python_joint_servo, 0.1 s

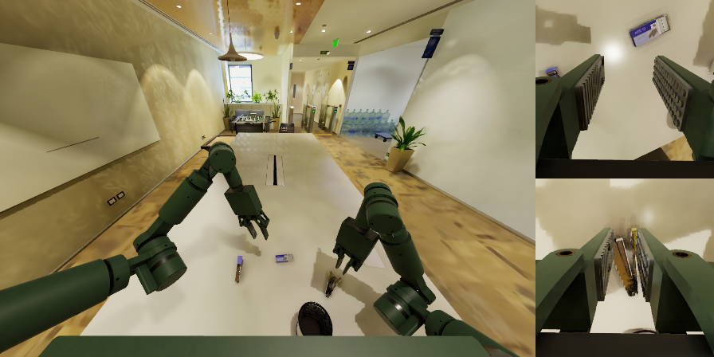R joints 145 -97 56 103 44 -146 -62, 405 -277 79, 1 -1 -100, -80 -60 0, 18. L joints -147 -115 130 -78 -41 118 -51, 479 27 166, -6 -30 -95, -30 -90 30, 41. Torso joints 354. Base. Camera 106 -1 646, 85 0 -52, 0 -100 0
right.servo_j([2.530, -1.696, 0.971, 1.789, 0.764, -2.545, -1.079])
right.gripper.move(0.018)
left.servo_j([-2.561, -2.007, 2.260, -1.365, -0.719, 2.058, -0.892])
left.gripper.move(0.041)
torso.move(0.354)
base.move(0.000, 0.000, 0.000)

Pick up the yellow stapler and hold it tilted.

right.servo_j([2.476, -1.643, 0.951, 1.825, 0.751, -2.501, -1.126])
left.servo_j([-2.666, -2.052, 2.298, -1.180, -0.718, 2.043, -0.817])
left.gripper.move(0.045)
base.move(0.000, 0.000, -0.002)
